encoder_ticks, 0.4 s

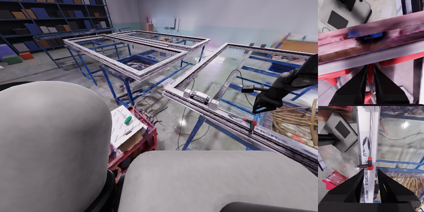R joints -106 74 -109 -91 35 36 -59, 369 -433 322, 1 0 -100, 77 -64 0, 33. L joints -42 74 -91 -67 -66 -40 1, 169 476 32, -21 -13 -97, -53 84 0, 15. Torso joints 596. Base. Camera 65 61 664, 70 0 -72, 0 -100 0
845,2891,806,1014,2442,2461,1381,33,1573,2895,1007,1281,1296,1593,2059,15,596,0,0,2048

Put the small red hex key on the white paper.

845,2891,806,1014,2442,2461,1381,33,1555,2865,1036,1348,1375,1490,1974,0,596,0,0,2048
